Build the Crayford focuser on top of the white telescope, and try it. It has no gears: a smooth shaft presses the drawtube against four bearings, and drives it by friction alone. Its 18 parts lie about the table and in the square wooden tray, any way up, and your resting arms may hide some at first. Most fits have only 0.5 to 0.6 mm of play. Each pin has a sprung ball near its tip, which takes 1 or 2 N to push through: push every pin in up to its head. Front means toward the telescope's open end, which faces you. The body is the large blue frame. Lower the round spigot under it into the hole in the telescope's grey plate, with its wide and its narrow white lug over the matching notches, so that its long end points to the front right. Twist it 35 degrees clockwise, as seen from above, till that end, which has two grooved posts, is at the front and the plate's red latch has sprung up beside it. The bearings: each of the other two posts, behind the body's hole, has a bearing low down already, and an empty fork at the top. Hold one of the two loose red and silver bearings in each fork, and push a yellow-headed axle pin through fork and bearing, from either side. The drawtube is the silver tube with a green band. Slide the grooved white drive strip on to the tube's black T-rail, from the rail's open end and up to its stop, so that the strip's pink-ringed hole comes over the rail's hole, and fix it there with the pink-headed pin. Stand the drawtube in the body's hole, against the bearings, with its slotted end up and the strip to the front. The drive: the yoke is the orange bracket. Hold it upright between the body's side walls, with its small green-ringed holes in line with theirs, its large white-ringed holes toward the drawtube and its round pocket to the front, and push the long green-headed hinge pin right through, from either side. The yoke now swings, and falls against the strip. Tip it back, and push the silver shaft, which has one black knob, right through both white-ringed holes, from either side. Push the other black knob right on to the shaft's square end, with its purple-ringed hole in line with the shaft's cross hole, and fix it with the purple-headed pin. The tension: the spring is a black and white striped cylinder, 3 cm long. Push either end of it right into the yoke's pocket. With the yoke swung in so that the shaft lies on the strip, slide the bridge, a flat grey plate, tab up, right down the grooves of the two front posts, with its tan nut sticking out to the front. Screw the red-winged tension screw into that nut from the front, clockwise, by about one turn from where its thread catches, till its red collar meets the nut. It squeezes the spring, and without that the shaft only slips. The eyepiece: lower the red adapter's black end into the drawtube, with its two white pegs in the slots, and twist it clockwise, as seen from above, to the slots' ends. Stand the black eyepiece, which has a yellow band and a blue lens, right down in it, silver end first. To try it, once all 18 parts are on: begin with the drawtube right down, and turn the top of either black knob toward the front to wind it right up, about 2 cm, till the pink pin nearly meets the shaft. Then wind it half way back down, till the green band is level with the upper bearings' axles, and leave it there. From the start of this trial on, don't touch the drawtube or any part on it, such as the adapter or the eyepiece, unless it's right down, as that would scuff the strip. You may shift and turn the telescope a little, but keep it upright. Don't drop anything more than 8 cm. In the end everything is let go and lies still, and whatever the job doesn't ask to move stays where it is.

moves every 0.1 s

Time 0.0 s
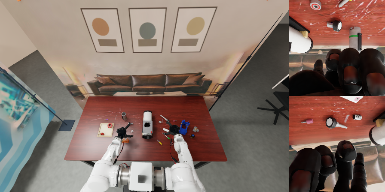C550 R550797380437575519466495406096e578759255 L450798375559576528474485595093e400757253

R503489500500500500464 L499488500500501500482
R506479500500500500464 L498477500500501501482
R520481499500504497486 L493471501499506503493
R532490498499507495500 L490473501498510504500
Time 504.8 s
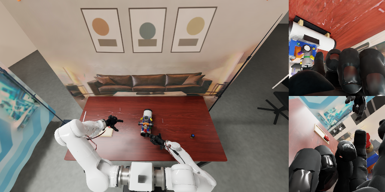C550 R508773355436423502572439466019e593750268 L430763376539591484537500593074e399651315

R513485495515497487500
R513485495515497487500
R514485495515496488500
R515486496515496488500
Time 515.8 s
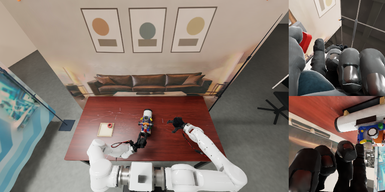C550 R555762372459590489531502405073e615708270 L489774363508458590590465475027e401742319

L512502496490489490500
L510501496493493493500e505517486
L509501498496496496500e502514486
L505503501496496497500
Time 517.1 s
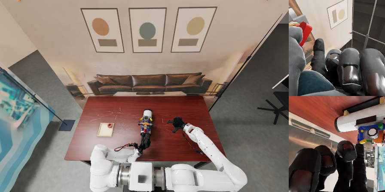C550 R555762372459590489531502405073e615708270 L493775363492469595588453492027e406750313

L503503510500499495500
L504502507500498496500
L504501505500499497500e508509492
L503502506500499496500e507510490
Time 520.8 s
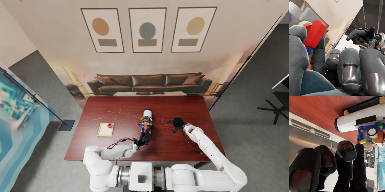C550 R555762372459590489531502405073e615708270 L495778371510464593600502490014e393744309

L497498501502500520491e482487493
L497498501502500520491e483488492
L496498501501499519491
L497498501502500519491
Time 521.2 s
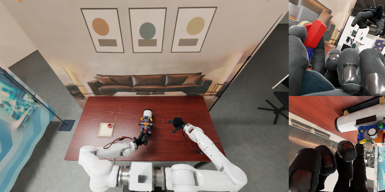C550 R555762372459590489531502405073e615708270 L494778371520465592595530491014e387739308

L497498501502500519491
L497498501502500519491
L497498501502500519491
L498498501502500519491
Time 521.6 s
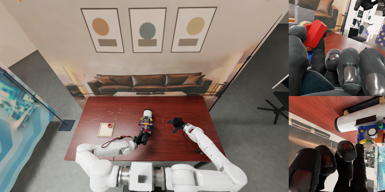C550 R555762372459590489531502405073e615708270 L494778371529469590583555492014e384733310

L498498501502500519491
L498497501502500519491e497491504
L499497501502500519491e499493505
L499498501501500519491
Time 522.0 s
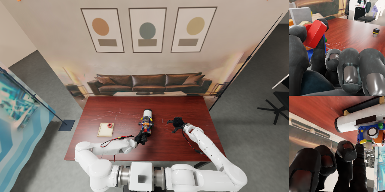C550 R555762372459590489531502405073e615708270 L493778371537475590565576495013e384730312

L499498501501500519491
L500498501502500519491
L500498501502500519491
L500498501502500519491
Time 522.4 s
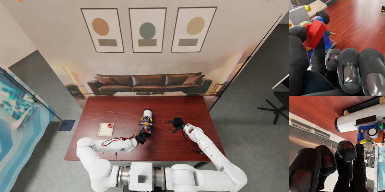C550 R555762372459590489531502405073e615708270 L493778371542483589542591497013e387726319

L501498501502500520491
L501498500502500520491
L501498500501500519491e519492521
L501498501501501519491e521492520
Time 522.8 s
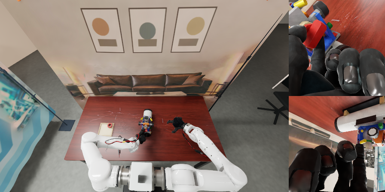C550 R555762372459590489531502405073e615708270 L492777372545493589515599500013e394721327

L501499501501500519491
L502499501502500520491
L502499500502500520491
L502499501502501519491
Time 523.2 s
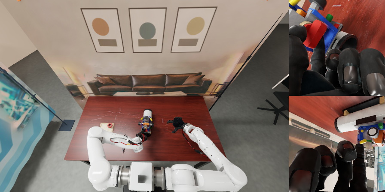C550 R555762372459590489531502405073e615708270 L492777372545503589488599503013e404716335

L502499501502501517491
L502500500501501514491e531473519
L502500500501501511491e532464518
L501499501502501507491
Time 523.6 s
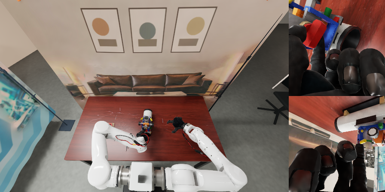C550 R555762372459590489531502405073e615708270 L493777372544509589472596504013e415708341

L501499501501501503491
hold
hold
hold
L500500501500501500516
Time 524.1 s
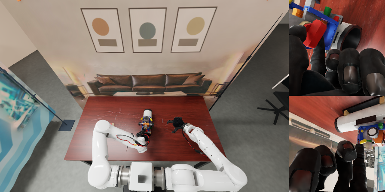C550 R555762372459590489531502405073e615708270 L493777372545509589470595505014e417706342

L500500501500501500516
L500500501500500500511
L499500502
L499500502
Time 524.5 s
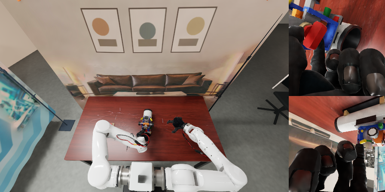C550 R555762372459590489531502405073e615708270 L493777372545509589470595505022e417706342

hold
hold
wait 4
L496499495
L491497491
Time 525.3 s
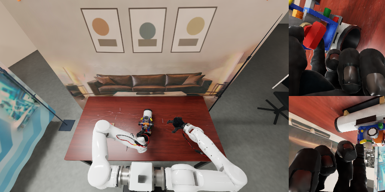C550 R555762372459590489531502405073e615708270 L492776371545509589471595505023e416705342

L483496486e496481500
L478495484e496475500
L480492488506503500500
L484492491510506498500
